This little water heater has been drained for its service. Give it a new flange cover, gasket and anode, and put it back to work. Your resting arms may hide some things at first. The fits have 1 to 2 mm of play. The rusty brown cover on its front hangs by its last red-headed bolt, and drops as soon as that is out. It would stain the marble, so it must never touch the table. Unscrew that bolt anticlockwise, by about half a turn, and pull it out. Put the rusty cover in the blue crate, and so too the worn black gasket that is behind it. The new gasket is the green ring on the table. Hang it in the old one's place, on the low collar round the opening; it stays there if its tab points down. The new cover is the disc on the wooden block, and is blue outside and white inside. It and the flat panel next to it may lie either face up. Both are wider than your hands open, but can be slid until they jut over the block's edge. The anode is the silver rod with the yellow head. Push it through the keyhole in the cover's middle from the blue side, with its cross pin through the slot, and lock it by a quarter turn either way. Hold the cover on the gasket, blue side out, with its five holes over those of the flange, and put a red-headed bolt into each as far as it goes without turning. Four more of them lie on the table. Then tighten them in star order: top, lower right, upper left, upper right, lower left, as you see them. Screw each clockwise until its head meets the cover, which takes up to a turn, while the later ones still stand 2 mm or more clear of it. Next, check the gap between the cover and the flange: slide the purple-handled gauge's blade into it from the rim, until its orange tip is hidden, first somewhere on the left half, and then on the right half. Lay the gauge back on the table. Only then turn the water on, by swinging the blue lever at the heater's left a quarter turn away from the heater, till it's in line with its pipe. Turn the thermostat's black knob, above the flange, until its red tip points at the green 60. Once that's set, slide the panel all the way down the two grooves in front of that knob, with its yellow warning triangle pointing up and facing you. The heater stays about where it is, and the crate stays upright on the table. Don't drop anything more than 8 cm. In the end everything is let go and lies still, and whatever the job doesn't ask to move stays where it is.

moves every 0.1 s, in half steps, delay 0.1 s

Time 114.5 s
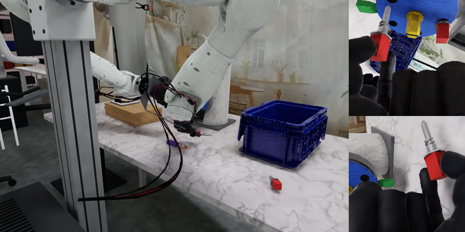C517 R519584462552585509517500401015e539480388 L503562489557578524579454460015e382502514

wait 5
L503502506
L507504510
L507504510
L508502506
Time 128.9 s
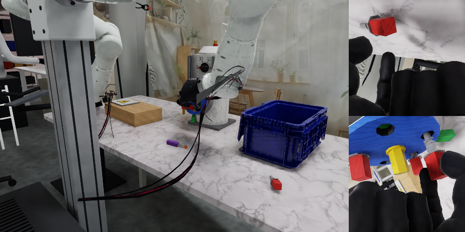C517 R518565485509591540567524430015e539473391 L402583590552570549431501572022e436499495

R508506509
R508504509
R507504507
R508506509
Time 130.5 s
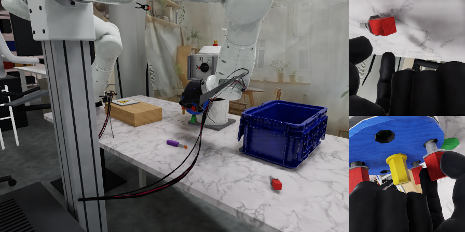C517 R520567489507591540568525431015e538476395 L402583590552570549431501572022e436499495

hold
hold
hold
hold
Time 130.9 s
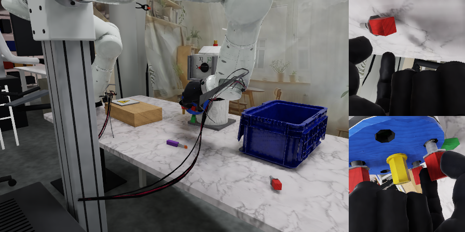C517 R520567489507591541568525432015e538475395 L402583590552570549431501572022e436499495

R495498494
R489494485
R482490478
R482490478
R484490482
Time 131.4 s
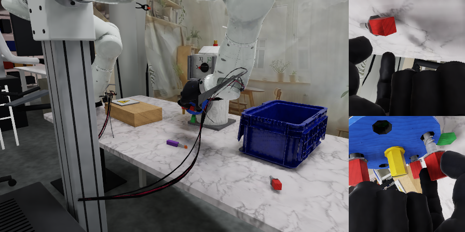C517 R518566486507591540568525431015e539474393 L402583590552570549431501572022e436499495

R486490485
R488492487
R491492487
R491494487
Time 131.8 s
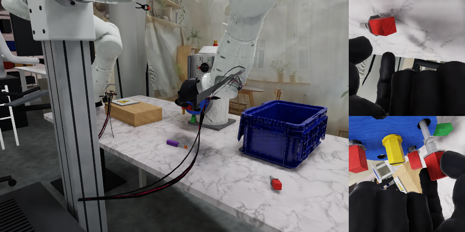C517 R515564484507591540568525431015e540472390 L402583590552570549431501572022e436499495

R492492488
R492494491
R496496496
hold
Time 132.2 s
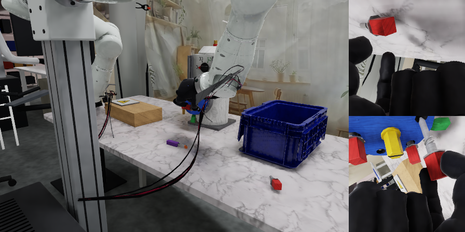C517 R514563482507591540568525431015e540471389 L402583590552570549431501572022e436499495

hold
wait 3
R506498500497496503490
R513496499493492507490
R514496503496496504490
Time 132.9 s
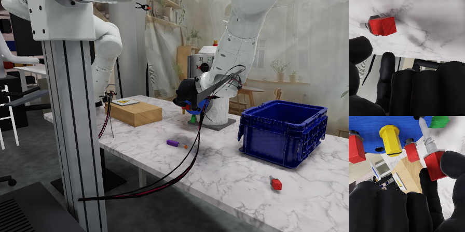C517 R514563481504592539569525433015e540471389 L402583590552570549431501572022e436499495

R512498510
R508502512
R507504510
R507506510
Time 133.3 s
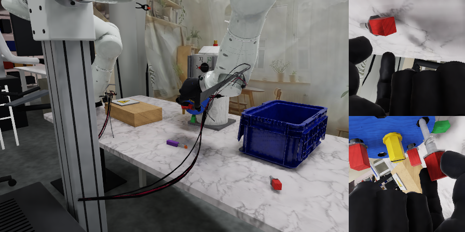C517 R516563482503592538570525433015e540471390 L402583590552570549431501572022e436499495

R508506512
R507504510
R508504509
R510506510
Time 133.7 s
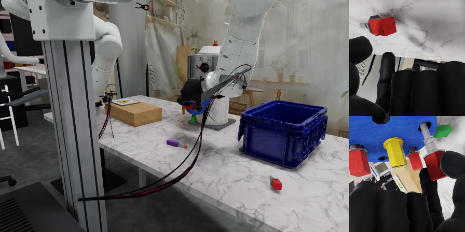C517 R518564484503592538570525433015e539472392 L402583590552570549431501572022e436499495

R507504510
R505504509
R508506512
R507506510
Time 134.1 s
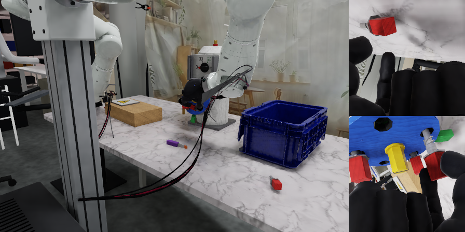C517 R519565486503592538570525433015e539473393 L402583590552570549431501572022e436499495

R507504510
R507504510
R508504509
R510506510
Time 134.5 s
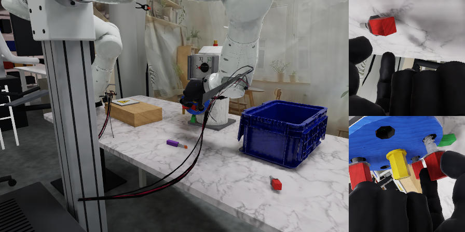C517 R520565487503592538570525433015e538475395 L402583590552570549431501572022e436499495

R511506512
R508506509
R508504509
R510506510
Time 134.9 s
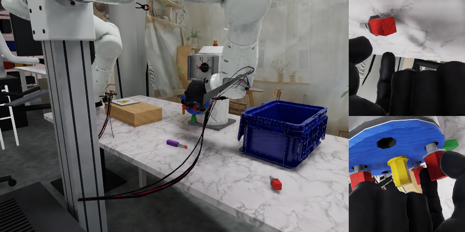C517 R522566489503592538570525433015e538476397 L402583590552570549431501572022e436499495

R510506510
R505504506
R506500503
R504500502
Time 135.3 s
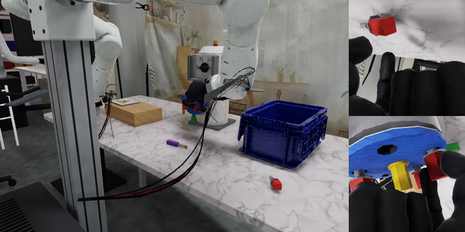C517 R522567490503592538570525434014e537477398 L402583590552570549431501572022e436499495

R504500502
R504500502
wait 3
R504500502499500501516 L496504493500490500511
R504500502499500501516 L492508486500478500511
R503500503500502500512 L503522489500482500506
R494502500 L513530496500492500500e500534473
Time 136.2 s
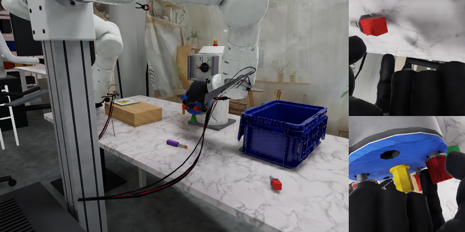C517 R524567490503593538570525433022e537477398 L400584589546570554424500565031e436499495

R493500498 L510534499e492546471
L511536500
R482490478 L507522502500502500467
R466482455 L500506500500502500467
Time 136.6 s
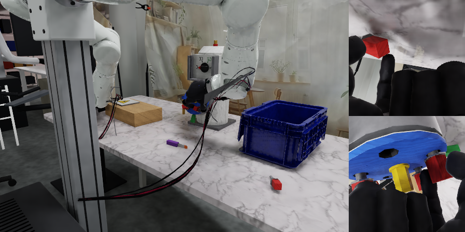C517 R523567490503593538569525433023e538477396 L402590589545570555423500564025e435505491

R483492431506512495500 L497500500500500500485
R503506418510524490500 L500500500500500500485e502512485
R522522397512534489500 L500500500500500500485e502514485
R529526391515540486500 L504502499
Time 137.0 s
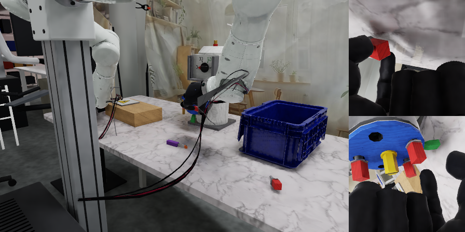C517 R523566476513590542562526426023e540473383 L401590589545570556422500563020e435506491

R535530385513542488500
R529534385509540489500
R534534384502540490500e482518410
R535534382500540492500e478518411
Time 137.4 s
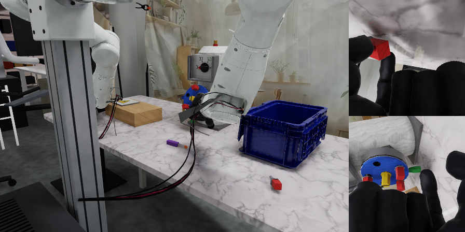C517 R531571454535583543542527413023e540474364 L402590589545570555423500564020e435507490

R541532383496542493500
R541530383492542494500
R541530383489542497500
R542530384487540498500e470504435
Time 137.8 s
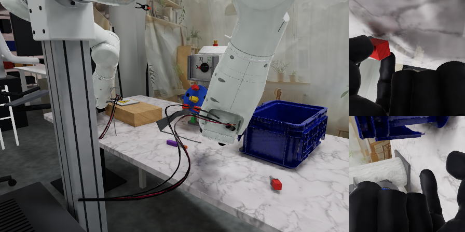C517 R541577431551582527515523404023e535476349 L402590589545570555423500564020e435507490

R547530374485546498500e466502434
R553530363482552498500
R540520378486548502500
R532512394488544505500
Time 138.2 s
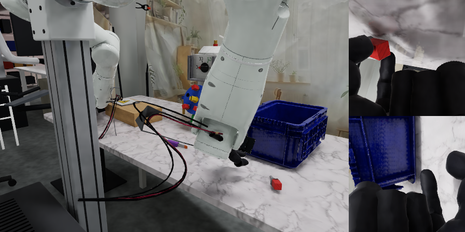C517 R551583405557582500483512402023e529475337 L402590589545570555423500564020e435507490

R525502400487546512500
R522494400487550518500
R515488448495530510500
R504490493501508501500
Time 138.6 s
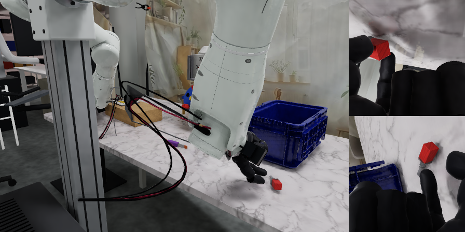C517 R556584385545586475452500412023e523471329 L402590589545570555423500564020e435507490

R500496506
hold
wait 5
R507498513525512509500 L500486500
R515494525549524520500 L500470500
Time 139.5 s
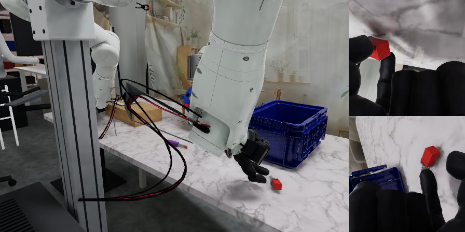C517 R556583385543588477449503414023e522471328 L401590589545570555423500564020e436506490

R520494525554526520500 L501458501
R518496522556526519500 L501456504
R516498523560528523500 L500474503
R519496523566532526500 L500488503
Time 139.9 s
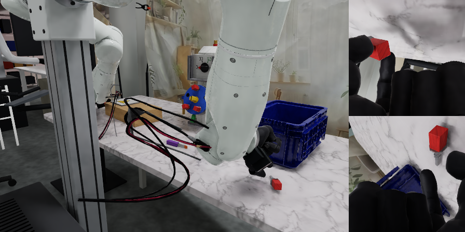C517 R560581391526596508431524432023e525473331 L401584589545570555423500563020e439503489

R522496521567536528500
R521498516565540529500
R517502506556540527500
R513506499544534527500
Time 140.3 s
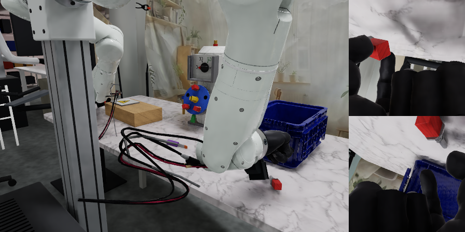C517 R564580395515588545411532466023e528478337 L401583589545570555423500563020e439502489

R510508490537534531500
R511508482531536534500e492504488
R509510478531538536500e489500483
R511512473534542539500
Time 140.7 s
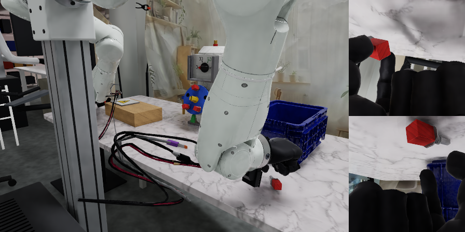C517 R567581393510576564401515499023e528481337 L401583589545570555423500564020e439502489

R505506485520524525500
R499502496504506507500
hold
hold
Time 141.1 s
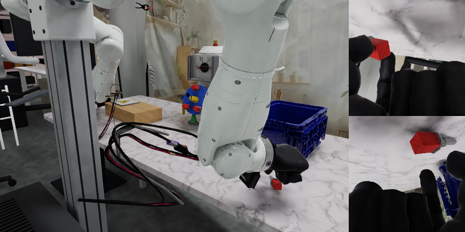C517 R568582390510569571401500514023e527480335 L401583589545570555423500564020e440501489

hold
R498508483500500500505 L503470468488484481490
R496514466500500500505 L504440436474468464490
R495526469 L521426429477468458490
R496534481 L529436429483474458490
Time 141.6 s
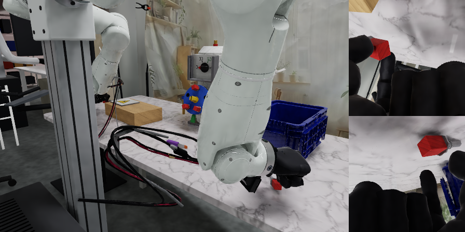C517 R568584387510569572401500514026e527481336 L402577581550569553417519552020e446488489

R497536497 L553456413485482454490e518370505
R500536500 L570460405488484451490e503366509
R500522500499500501472 L584470397489486447490
R499510496499500501472 L590476397492490447490
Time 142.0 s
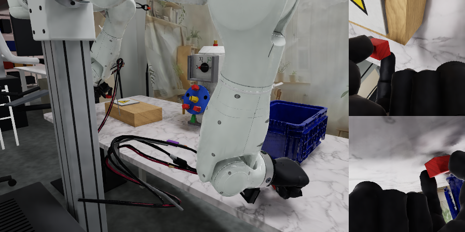C517 R567590387510569572401500514021e528485339 L414568563563555554423551539020e450464489

R500502494499500499489 L588482398493494452490e478420512
R500502494499500499490 L587482403493494454490e467430526
R499504496499500501490e493502490 L587484400492490453500
R499504496e493502490 L593484397492492453500
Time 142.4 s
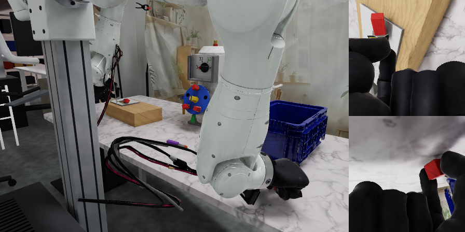C517 R567590387510569572401500514015e528486339 L432563544576533556443575533000e446449490

R499502496 L591484396486496461500
R500500500 L500500500500500500500
R500500500 L500500500500500500500
L499496496
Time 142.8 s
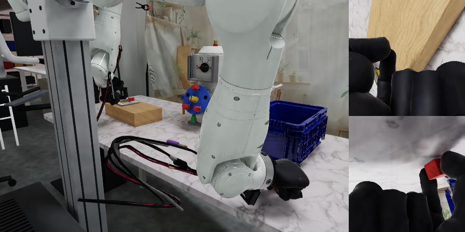C517 R567591386510569571401500514015e527486338 L442561533580522556456585529000e444445492

L518502478495500494500
hold
hold
hold
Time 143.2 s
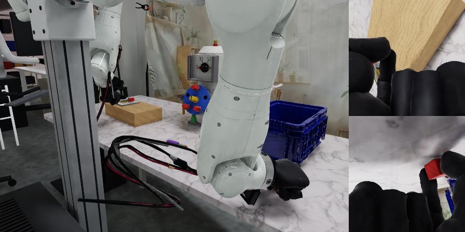C517 R567591386510570571401500514015e527486338 L443561531580521556457586529000e443444492

hold
R499474501 L497496517499480479514
R497450503501502501490 L496490531499462458508
R483444535510516510490 L493490539498456448509
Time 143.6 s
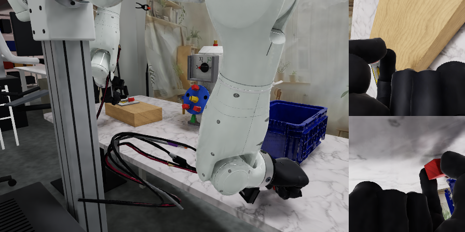C517 R567588386509570570401499514015e527484337 L443560533576513563464590525003e439445496

R464454567515528522490 L494490538496456446505e427516568
R441456601521536535490 L492490538496454446508e437518550
R435454612523542539490 L499490537498456448507
R431450622528538542490 L496492534498454448510
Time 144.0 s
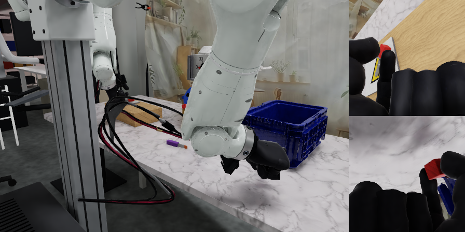C517 R558581396514567573409479536015e527479335 L442557541553489584494598517012e425447510

R432448624531532542490 L496494531498454448508e445526535
R439446614532524546490 L496496525498456448510e460526524
R441444613537518548490 L501494524499458449507
R451444606537516548490 L495498518496456449500
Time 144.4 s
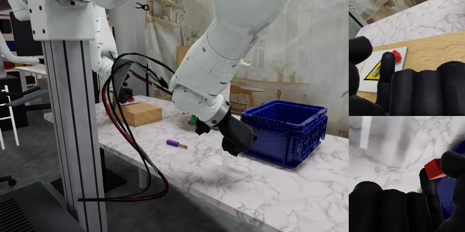C517 R544573418509556582433442547015e529480338 L442556548516477596525595519023e413453517

R455446605537514548490e503504506 L498500515496454446500
R462444612535514549490e507512516 L498502510496454446500
R462450615531516553490 L498502507495454447500
R470450623529518555490 L499504501495454447500
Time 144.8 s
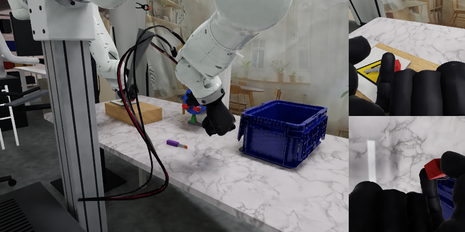C517 R532564438501538593467413536015e530481341 L441555551476481595551581529024e403460521

R479450629528520556490 L500504500498454448500
R483452628524518555490 L501508499498454448500
R484456624522518553490 L501508499496454446500
R484458621521518554490 L504508499496454446500
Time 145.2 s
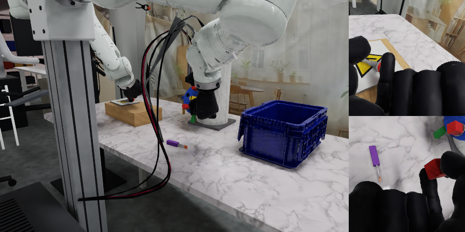C517 R524556463501522598512403521015e534487352 L441556551442499581566559547024e398466523

R486460620521520554490 L504510499496454449500
R499474572513512529490e497532541 L509512497497454450500
R509490524505504506490e497518511 L509512497499456449500
R508502500 L513514496499456449500
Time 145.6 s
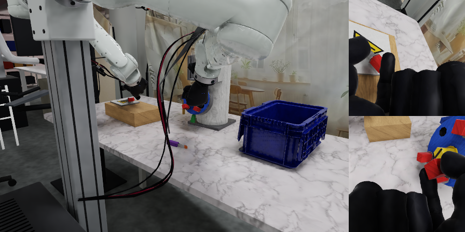C517 R521550481505511599541409508015e535493363 L442557551423526559564535568024e396472523

R504500502 L511514498497454450500
R504500502 L517516498497456450500
L518516499500456450500
L517518498500454450500
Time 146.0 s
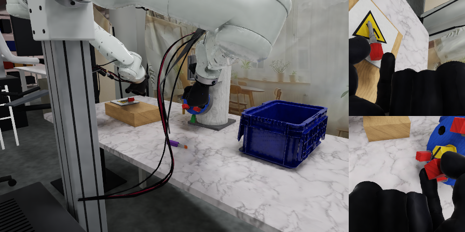C517 R521550481505511599541409508015e535494363 L445560550424556533548514587024e395476522

L519518496499454449500
L523518495499456449500
L520518495497454450500
L510512496498472472500
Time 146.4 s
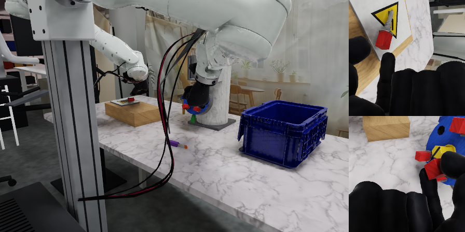C517 R521550481505511599541409508015e535494363 L449563550443581511520501598024e395481522

L501506499499492493500
hold
hold
hold
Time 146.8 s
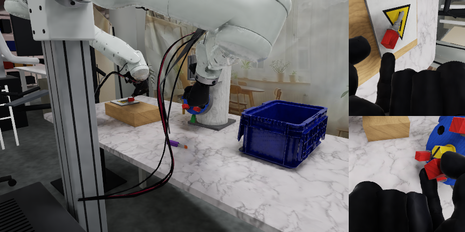C517 R521550481505511599541409508015e535494363 L450564550449586506512501599024e395482522

R503502503501498499490
R507504507504494499490
R507506507503492500490
R508508509503494500490
R508506512504494499490
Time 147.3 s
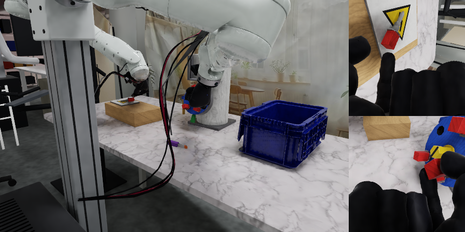C517 R523551482501509600540409508015e535494364 L450565550448585506512501599024e395482522

R508506509
R507506507
R507504510
R507502510
